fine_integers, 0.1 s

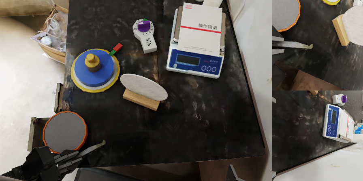R 251 -329 131, 78 20 -59, 25 -97 0, 107. L 149 129 62, 51 -47 -72, -67 -74 1, 16. Camera 155 -53 719, 35 9 -93, 25 -97 0
25122,-32945,13141,-26812,-3475,-13675,10660,14867,12945,6205,25038,-9644,10009,1627

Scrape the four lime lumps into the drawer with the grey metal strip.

25122,-32945,13141,-26812,-3475,-13675,10660,16110,9706,6588,23129,-12147,9628,0
